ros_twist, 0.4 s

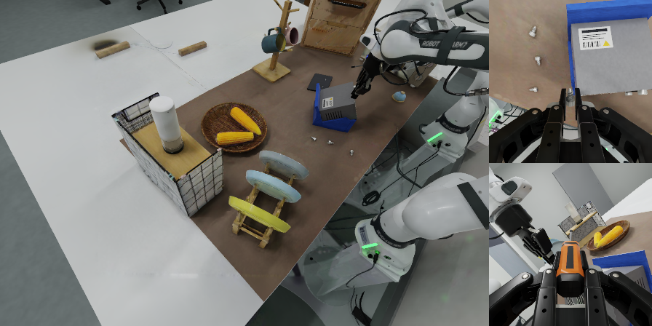R 436 -56 238, 34 93 12, 78 -20 -60, 25. L 398 133 208, 5 -2 -100, 45 -89 4, 14. Camera 254 958 743, 34 -44 -83, -72 -69 8

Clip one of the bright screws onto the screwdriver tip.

right_twist: {linear: {x: 0.000, y: 0.000, z: 0.000}, angular: {x: 0.00, y: 0.00, z: 0.00}}
right_gripper: {position: 0.000}
left_twist: {linear: {x: 0.090, y: -0.048, z: 0.054}, angular: {x: 0.09, y: 0.00, z: -0.31}}
left_gripper: {position: 0.000}
